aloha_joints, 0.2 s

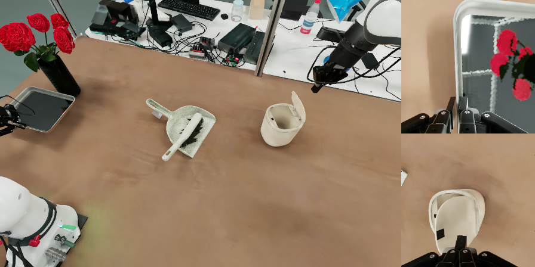R joints -4 47 43 -62 -15 98 3, 657 -189 264, -13 23 -97, 47 -85 -26, 0. L joints 3 3 48 -152 -55 157 12, 280 876 81, 36 1 -93, 93 3 36, 7. Camera 21 10 798, 53 18 -83, 32 -95 0
[0.051, 0.055, 0.845, -2.655, -0.964, 2.737, 0.210, 0.08, -0.065, 0.827, 0.751, -1.080, -0.261, 1.718, 0.060, 0.01]

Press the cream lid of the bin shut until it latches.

[0.058, 0.077, 0.851, -2.643, -1.009, 2.721, 0.261, 0.00, -0.066, 0.817, 0.755, -1.088, -0.262, 1.714, 0.059, 0.00]
